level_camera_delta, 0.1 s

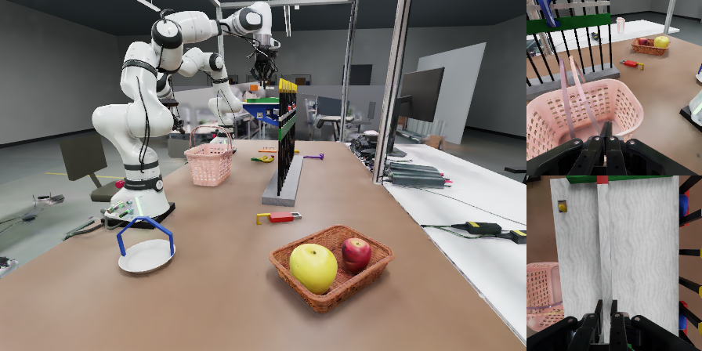R -2 -34 1314, 0 100 0, 98 0 -22, 12. L -419 187 1278, 72 50 -48, -56 0 -83, 0. Camera 454, 0 32 95, 100 0 0

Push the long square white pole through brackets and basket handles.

R504493504498498498488 L500500500
